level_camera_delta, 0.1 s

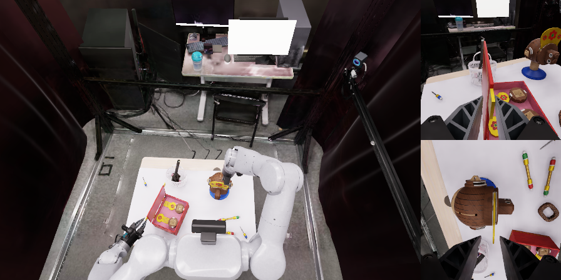R 66 1179 515, -19 98 3, -18 0 -98, 22. L -358 1273 312, 42 34 84, 90 0 -45, 13. Camera 1518, -1 84 54, 100 1 0

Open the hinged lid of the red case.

R500500500 L477501510494491486499
